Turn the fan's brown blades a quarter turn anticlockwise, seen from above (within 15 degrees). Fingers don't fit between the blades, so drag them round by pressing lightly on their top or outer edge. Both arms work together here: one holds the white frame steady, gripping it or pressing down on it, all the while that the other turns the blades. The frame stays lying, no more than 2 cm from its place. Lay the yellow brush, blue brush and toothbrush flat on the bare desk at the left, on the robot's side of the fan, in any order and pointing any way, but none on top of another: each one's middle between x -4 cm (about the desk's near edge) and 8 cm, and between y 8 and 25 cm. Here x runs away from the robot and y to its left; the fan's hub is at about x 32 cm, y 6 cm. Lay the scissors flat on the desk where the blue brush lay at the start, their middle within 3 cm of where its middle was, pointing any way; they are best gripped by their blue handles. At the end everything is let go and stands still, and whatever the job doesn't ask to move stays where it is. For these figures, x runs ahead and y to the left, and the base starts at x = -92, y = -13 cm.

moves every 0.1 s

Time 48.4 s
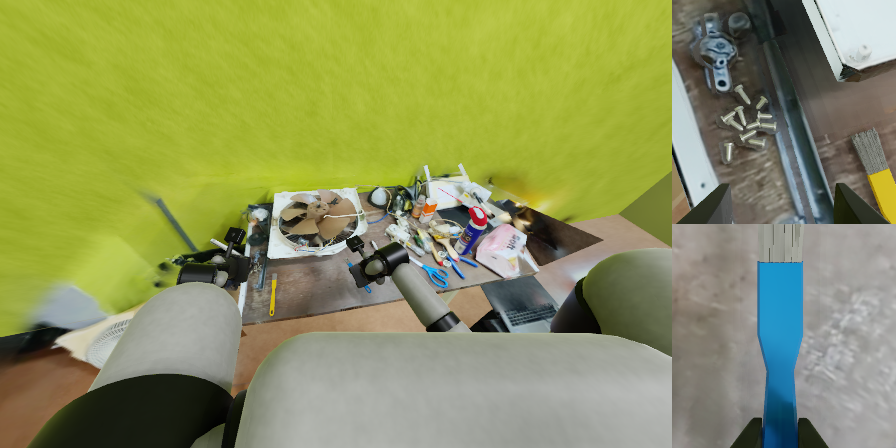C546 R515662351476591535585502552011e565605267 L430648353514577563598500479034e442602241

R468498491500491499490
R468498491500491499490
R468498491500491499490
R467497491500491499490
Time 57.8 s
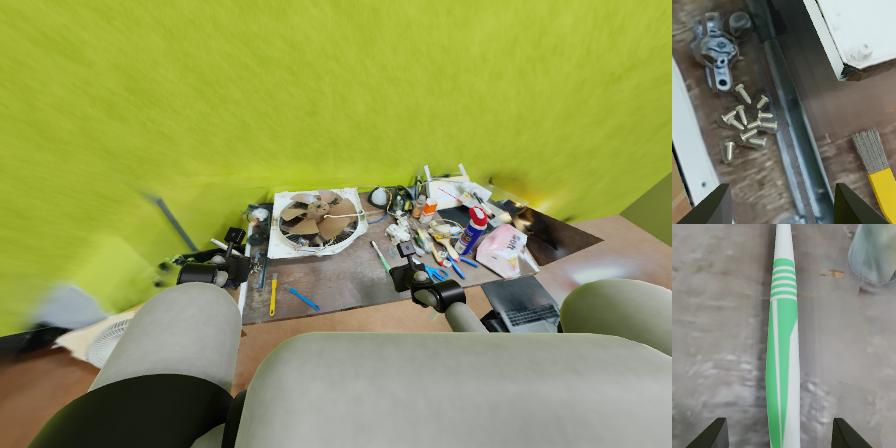C546 R548662357476569569595501531034e578606245 L430648353514577563598500479034e442602241

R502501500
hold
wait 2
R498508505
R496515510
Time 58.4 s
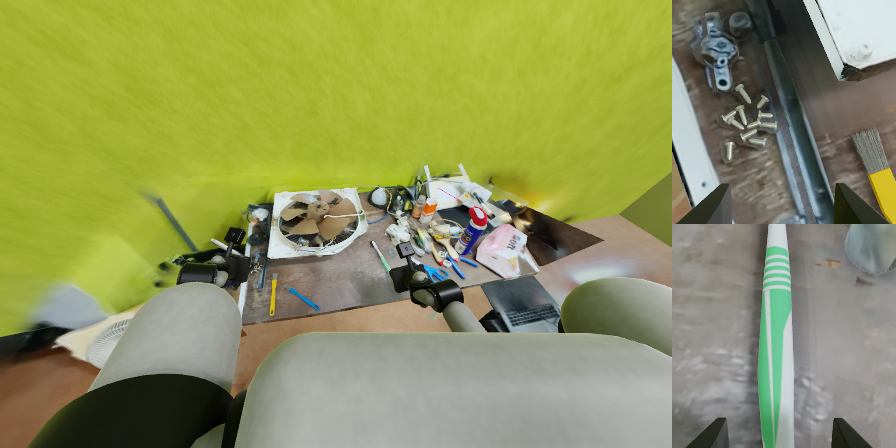C546 R548666358478570568595501531034e577606246 L430648353514577563598500479034e442602241

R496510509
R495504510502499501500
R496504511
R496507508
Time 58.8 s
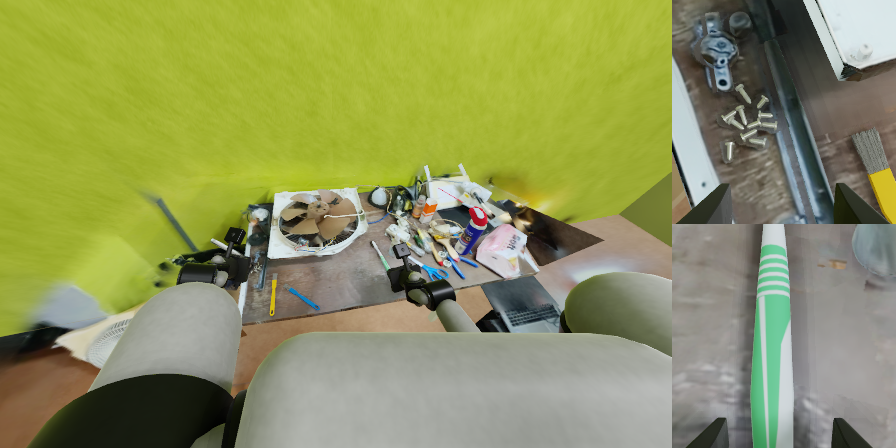C546 R547670361478570568595500531034e575607250 L430648353514577563598500479034e442602241

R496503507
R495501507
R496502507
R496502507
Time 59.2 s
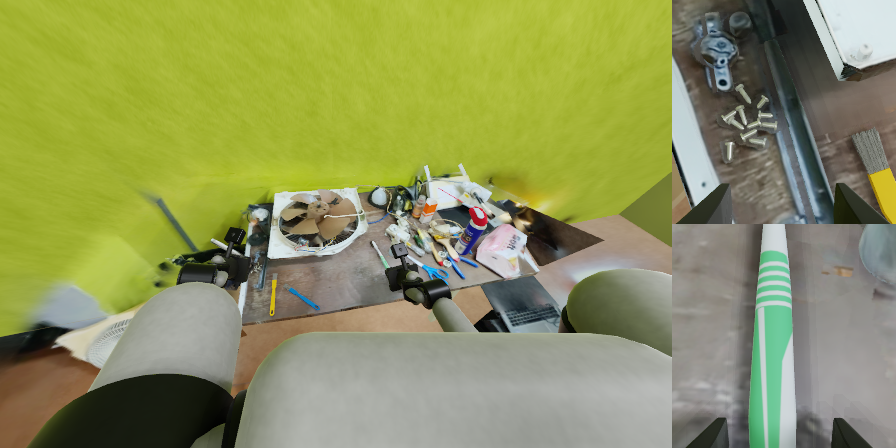C546 R547672363478570568595500530034e574607252 L430648353514577563598500479034e442602241

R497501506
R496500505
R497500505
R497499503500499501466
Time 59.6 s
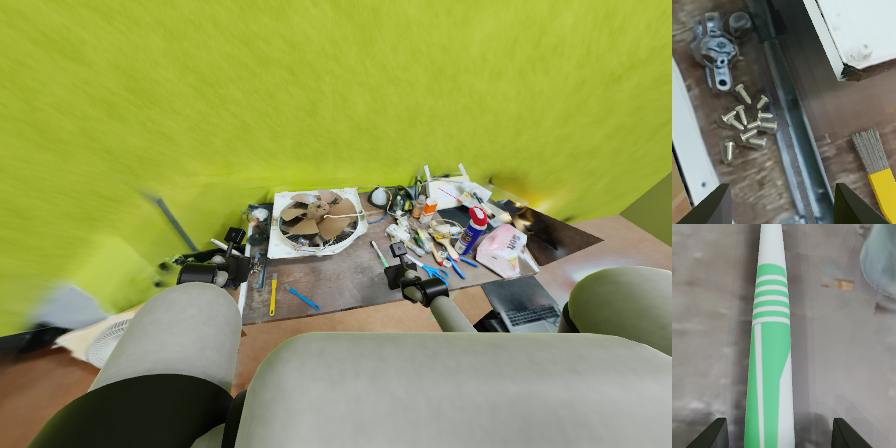C546 R546673365478570568595500531027e573607254 L430648353514577563598500479034e442602241

R498499501500499500466
R499499500500499500480
R499500499500499500486
R499499500500499501486
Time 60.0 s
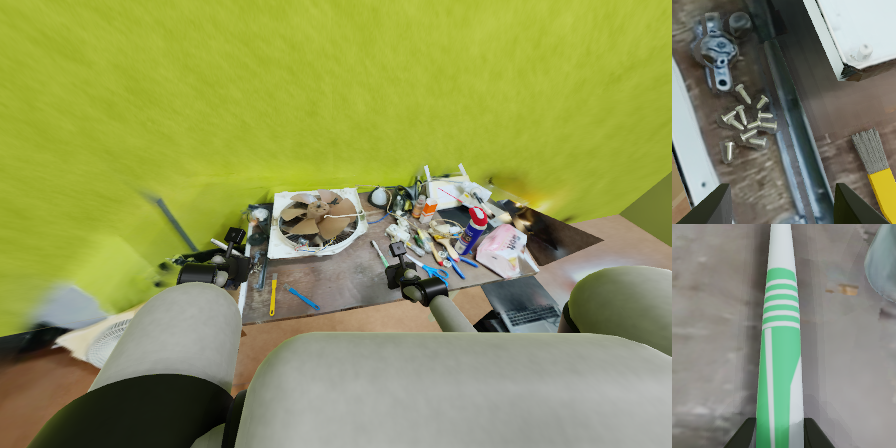C546 R546673365478570568595500531015e573607254 L430648353514577563598500479034e442602241

R499499500500499501486
hold
hold
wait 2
R499487496
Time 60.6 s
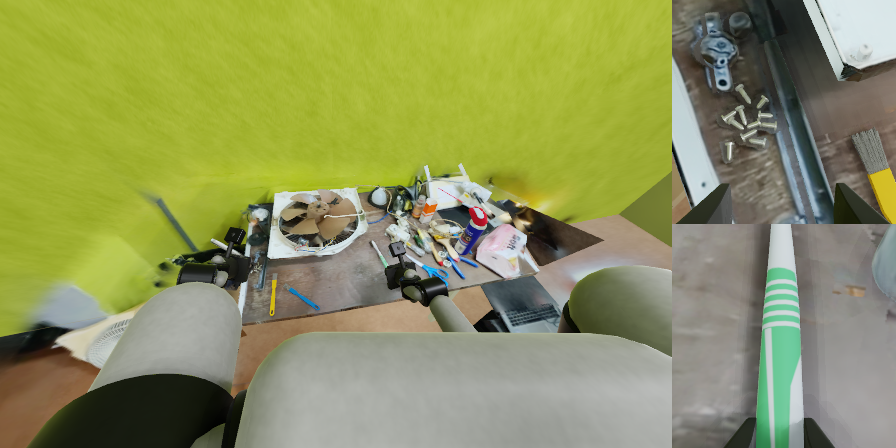C546 R545672365477570568595501532015e573607254 L430648353514577563598500479034e442602241

R499475492
R490471485501497500490
R483480476500494500490
R481488471499493500490
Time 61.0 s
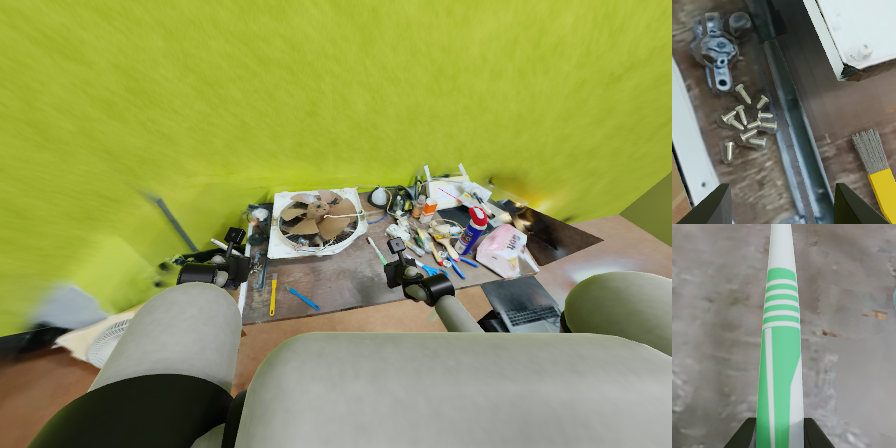C546 R541662359473569567593500538015e577606249 L430648353514577563598500479034e442602241

R479493472499492500490
R476495473500491500490
R473497472500490500490
R473497474500489499490
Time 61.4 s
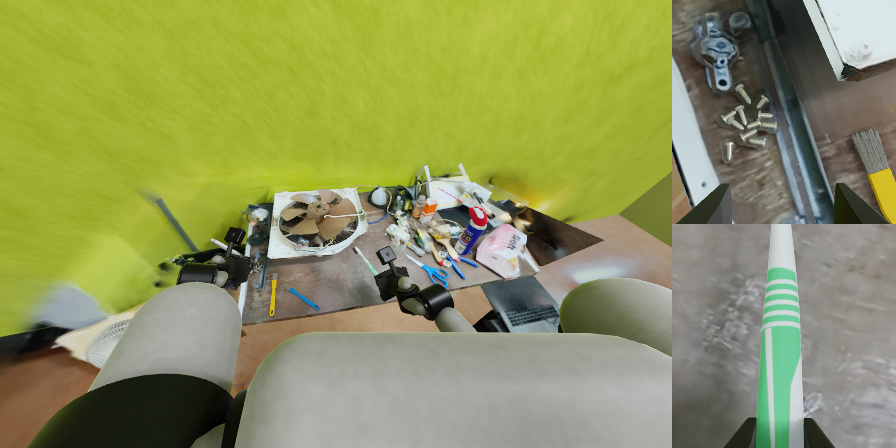C546 R531661349464569563587501549015e581605244 L430648353514577563598500479034e442602241

R471496477500488500490
R470494479500489500490
R469494485501489500490
R465494490501489500490e503496513
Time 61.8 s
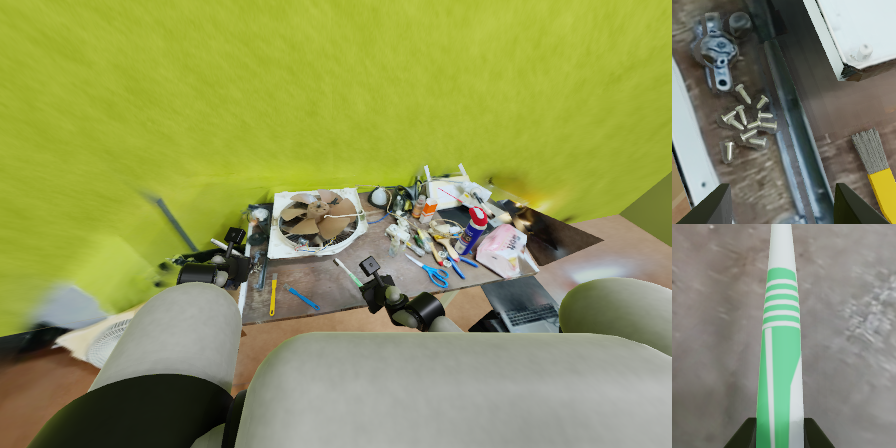C546 R517661340454570555578502563015e582603244 L430648353514577563598500479034e442602241

R467495494501490500490
R468497500501491499490
R467498504501491499490
R462495507501491501490
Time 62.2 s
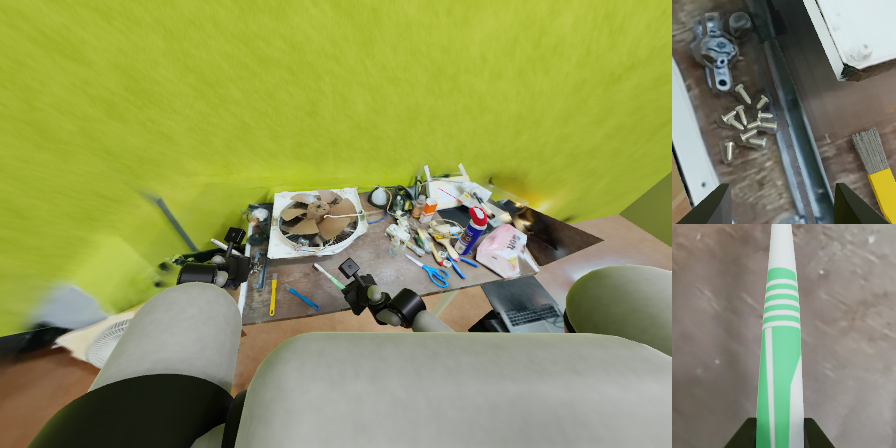C546 R505661338448570549569501572015e581603250 L430648353514577563598500479034e442602241

R465496510501492500490
R464498510501492500490
R463496511501491500490
R465500511501492500490
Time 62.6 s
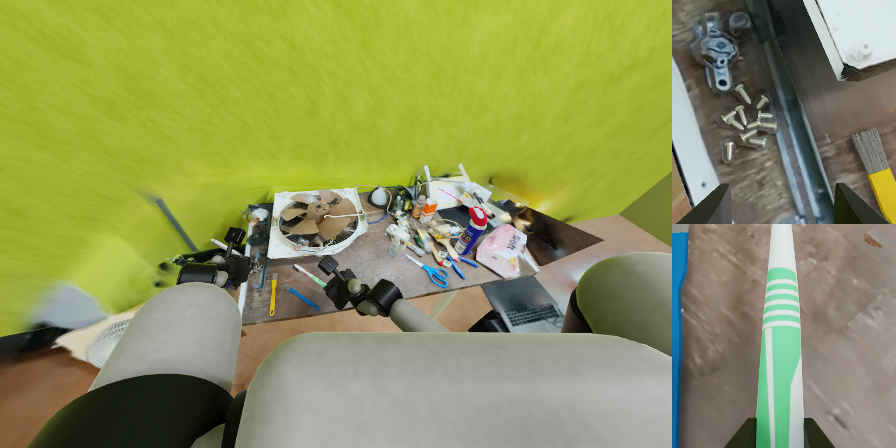C546 R489662341442570541559501581015e573604260 L430648353514577563598500479034e442602241

R471503511501493500490
R478503507501495501490
R489506504
R495510502
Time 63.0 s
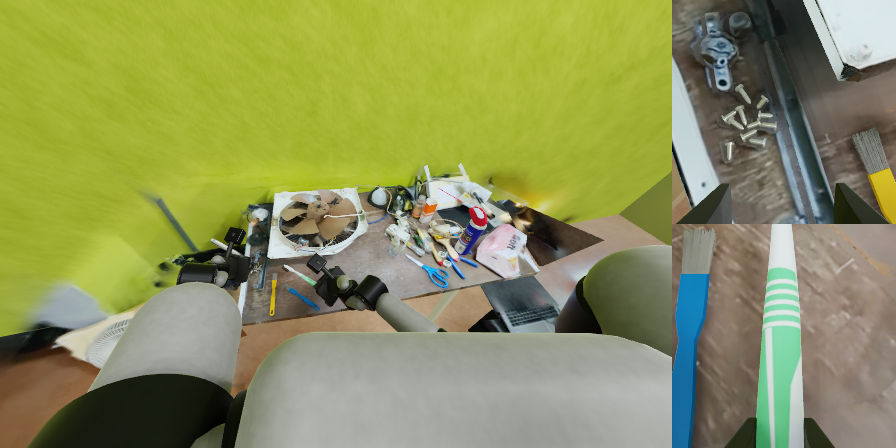C546 R482664343439570538554501584015e568604265 L430648353514577563598500479034e442602241

R499513500
R498506500
R498504502
R498505501
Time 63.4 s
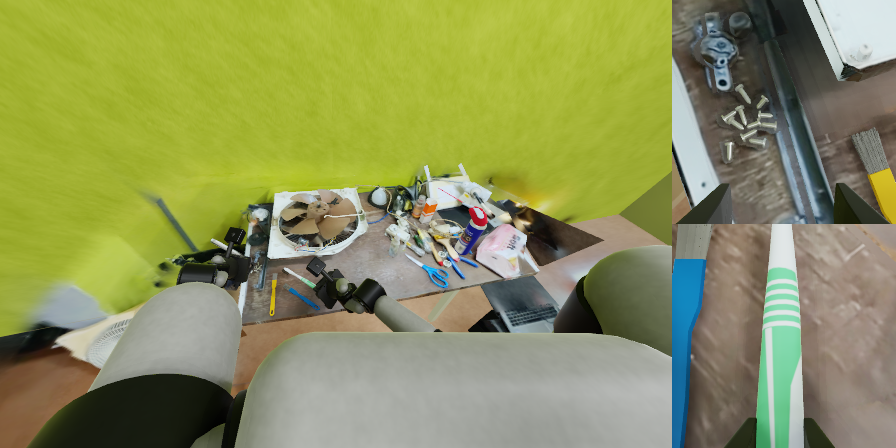C546 R482668343439570538553500585014e567604266 L430648353514577563598500479034e442602241

R499506500
R499506500
R499506500
R499507499
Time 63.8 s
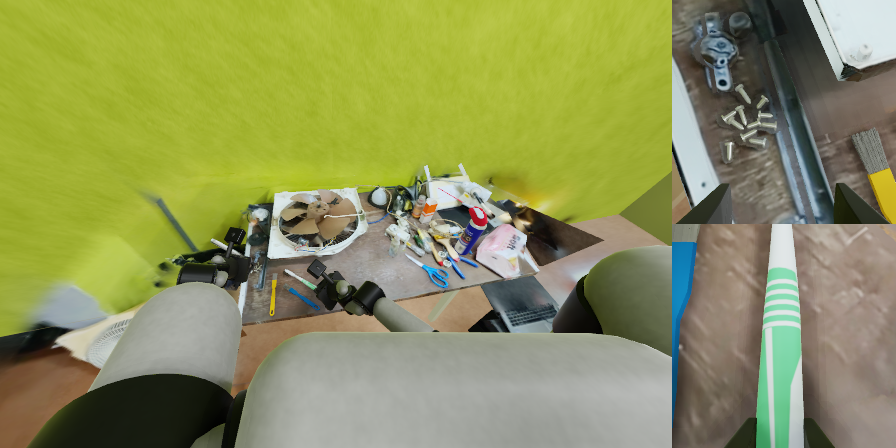C546 R482671344439570538553500585014e566604266 L430648353514577563598500479034e442602241

R498503499
R498500500500501501516
R499498500500501501516
R499499500500500500514e502498503
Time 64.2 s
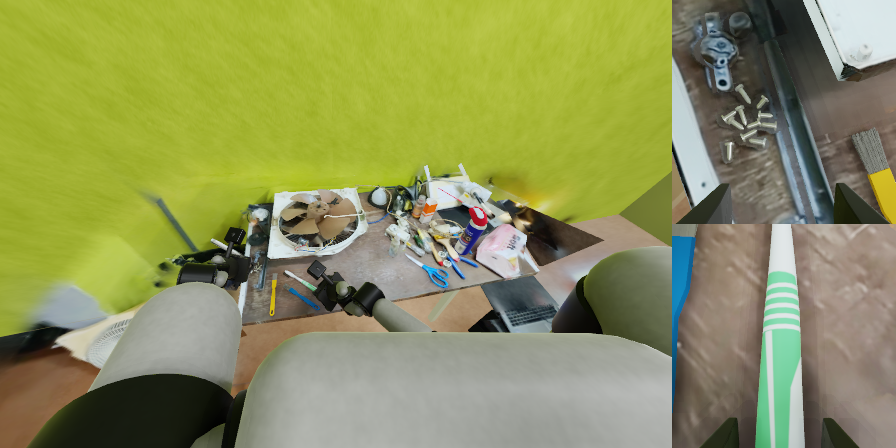C546 R482672343439570538554501584028e565604266 L430648353514577563598500479034e442602241

Re502497503
hold
R499497501
R500498500
